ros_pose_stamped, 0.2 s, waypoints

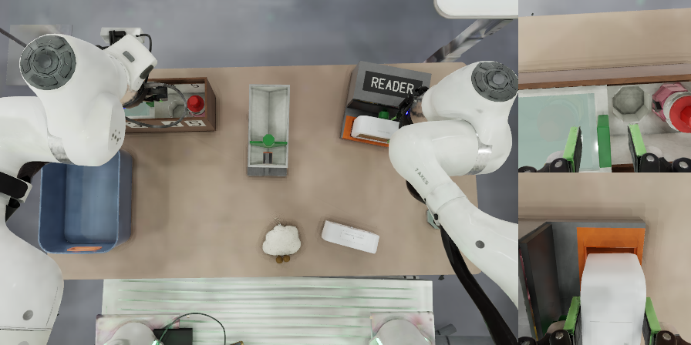R 623 -348 62, 0 0 -100, -98 20 0, 47. L 697 266 151, 21 0 -98, 1 -100 0, 40. Camera 457 -1 845, 8 1 -100, -2 -100 -1
right_pose: {position: {x: 0.6226, y: -0.3484, z: 0.0621}, orientation: {x: -0.634, y: 0.773, z: -0.001, w: 0.001}}
right_gripper: {position: 0.0473}
left_pose: {position: {x: 0.6968, y: 0.2660, z: 0.1505}, orientation: {x: 0.995, y: 0.005, z: 0.105, w: 0.001}}
left_gripper: {position: 0.0404}

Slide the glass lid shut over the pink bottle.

right_pose: {position: {x: 0.6238, y: -0.3485, z: 0.0562}, orientation: {x: -0.634, y: 0.773, z: -0.002, w: 0.003}}
right_gripper: {position: 0.0077}
left_pose: {position: {x: 0.6968, y: 0.2663, z: 0.1505}, orientation: {x: 0.994, y: 0.005, z: 0.105, w: 0.001}}
left_gripper: {position: 0.0414}
